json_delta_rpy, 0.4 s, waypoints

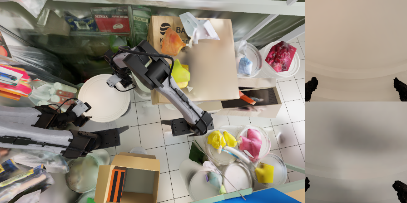R 323 108 -177, -17 18 -97, 82 57 -4, 78. L 152 343 -156, 19 -29 -94, -81 -59 2, 78. Camera 57 1 564, 15 -10 -98, -15 -99 7

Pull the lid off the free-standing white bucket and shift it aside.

{"right": {"position": {"x": -54.8, "y": -27.0, "z": 0.0}, "rotation": {"roll": 6.5, "pitch": 1.1, "yaw": -2.3}, "grip": 0.80}, "left": {"position": {"x": -5.0, "y": -65.0, "z": -15.0}, "rotation": {"roll": -2.5, "pitch": -1.7, "yaw": -5.2}, "grip": 0.79}}
